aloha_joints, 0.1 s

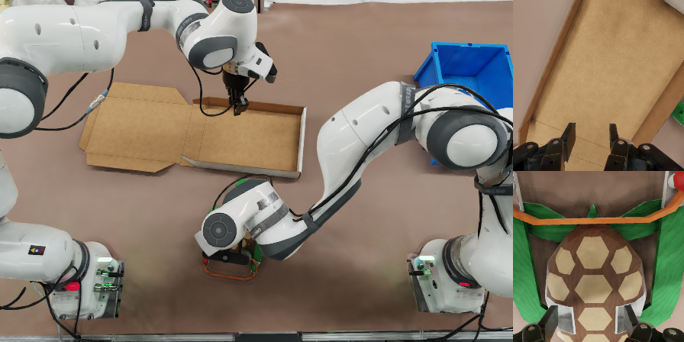R joints 33 50 57 -107 -67 115 -47, 120 78 47, 26 -5 -97, 15 99 -1, 71. L joints -7 35 -47 -97 27 114 8, 444 86 160, -14 10 -99, -92 -38 9, 38. Camera -96 21 1036, 36 0 -93, -1 -100 0
[-0.115, 0.607, -0.813, -1.692, 0.473, 1.994, 0.131, 0.44, 0.581, 0.864, 1.001, -1.863, -1.176, 2.009, -0.821, 0.82]

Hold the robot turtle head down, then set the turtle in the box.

[-0.186, 0.665, -0.777, -1.602, 0.468, 1.903, 0.065, 0.44, 0.584, 0.877, 0.990, -1.860, -1.196, 2.031, -0.815, 0.81]
